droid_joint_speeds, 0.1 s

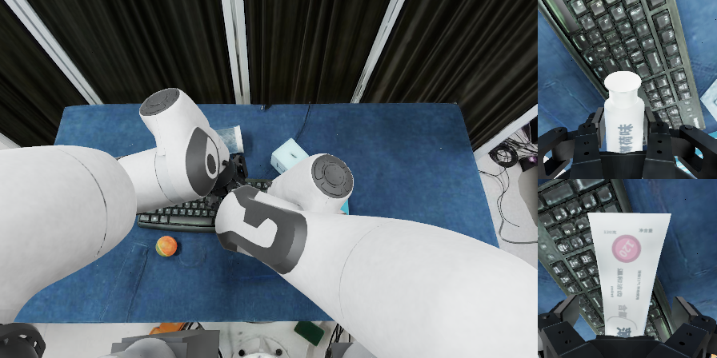R joints 10 -6 29 -160 58 166 54, 345 -10 114, 14 31 -94, -91 42 0, 85. L joints 4 -2 -26 -149 -34 141 -102, 374 49 124, -15 -31 -94, 90 -44 0, 34. Camera 109 -15 873, 38 -1 -92, 0 -100 1

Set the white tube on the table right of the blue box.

[0.00, 0.00, 0.00, 0.00, 0.01, 0.01, 0.00, 0.05, 0.00, 0.00, 0.00, 0.00, 0.00, 0.00, 0.00, 1.00]
